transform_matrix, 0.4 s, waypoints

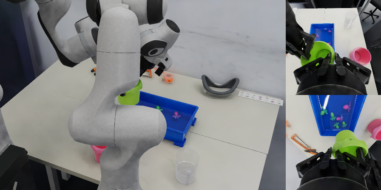R 561 -31 208, 0 50 -87, -100 1 1, 13. L 456 -26 211, -1 -49 -87, -100 0 1, 13. Camera -643 -614 1130, 73 33 -60, 41 -91 0
right matrix: -0.010 -1.000 -0.001 0.561 -0.869 0.009 0.495 -0.031 -0.495 0.006 -0.869 0.208; gripper: 0.013
left matrix: 0.005 -1.000 -0.006 0.456 -0.871 -0.002 -0.492 -0.026 0.492 0.008 -0.871 0.211; gripper: 0.013

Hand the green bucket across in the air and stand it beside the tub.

right matrix: -0.008 -1.000 -0.006 0.560 -0.868 0.004 0.496 -0.030 -0.496 0.009 -0.868 0.208; gripper: 0.040
left matrix: -0.001 -1.000 -0.002 0.456 -0.867 0.002 -0.498 -0.026 0.498 0.001 -0.867 0.211; gripper: 0.000
